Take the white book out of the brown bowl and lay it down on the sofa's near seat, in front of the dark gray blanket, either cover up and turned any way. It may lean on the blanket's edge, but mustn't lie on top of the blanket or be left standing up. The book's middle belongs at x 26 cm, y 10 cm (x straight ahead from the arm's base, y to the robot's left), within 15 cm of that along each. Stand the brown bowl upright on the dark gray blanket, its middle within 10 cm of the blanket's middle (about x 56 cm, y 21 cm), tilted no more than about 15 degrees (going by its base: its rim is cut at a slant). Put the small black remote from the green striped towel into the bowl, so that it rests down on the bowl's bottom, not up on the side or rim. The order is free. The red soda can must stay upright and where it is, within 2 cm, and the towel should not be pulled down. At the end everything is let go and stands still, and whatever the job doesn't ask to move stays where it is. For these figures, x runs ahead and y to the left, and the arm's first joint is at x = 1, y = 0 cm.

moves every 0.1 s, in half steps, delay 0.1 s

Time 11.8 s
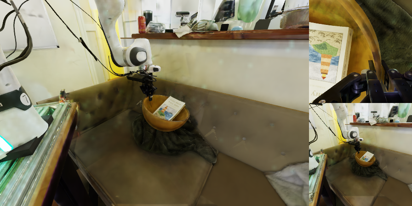C528 R491588431510599497426510567013e437435379

R490572543490498501490
R499584521490500501490
R501588510490500501490
R502572501492500502490
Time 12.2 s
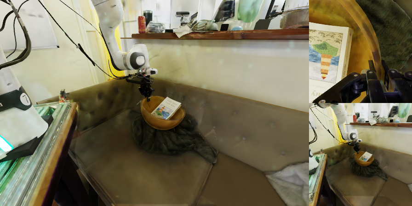C528 R488596439511599496425511566014e436443385

R500556500493500500490
R501538498
R501526498
R499514497
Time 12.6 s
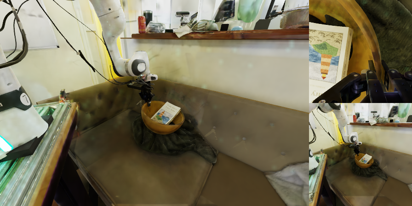C528 R488605439511599494425512566014e437450387

R499512497
R499510494
R497510493
R497510493
